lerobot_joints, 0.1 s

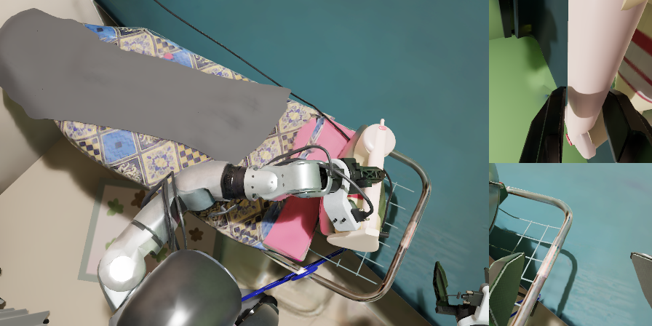R joints -41 -72 -5 33 38 29 64, 364 -328 137, 77 44 -46, 48 -87 -2, 81. L joints -92 17 -47 20 35 9 -56, 403 -103 169, 61 -58 -54, -28 48 -83, 26. Camera 127 -18 892, 21 16 -97, 60 -80 0
{"right_j1.pos": -40.7, "right_j2.pos": -72.1, "right_j3.pos": -4.5, "right_j4.pos": 33.4, "right_j5.pos": 38.3, "right_j6.pos": 28.8, "right_j7.pos": 63.6, "right_grip.pos": 99, "left_j1.pos": -91.6, "left_j2.pos": 17.5, "left_j3.pos": -46.5, "left_j4.pos": 20.1, "left_j5.pos": 35.4, "left_j6.pos": 8.9, "left_j7.pos": -56.0, "left_grip.pos": 32}

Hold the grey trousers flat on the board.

{"right_j1.pos": -40.8, "right_j2.pos": -72.1, "right_j3.pos": -4.5, "right_j4.pos": 33.5, "right_j5.pos": 38.3, "right_j6.pos": 28.7, "right_j7.pos": 63.6, "right_grip.pos": 100, "left_j1.pos": -93.9, "left_j2.pos": 14.6, "left_j3.pos": -45.9, "left_j4.pos": 22.5, "left_j5.pos": 35.2, "left_j6.pos": 3.5, "left_j7.pos": -49.9, "left_grip.pos": 0}
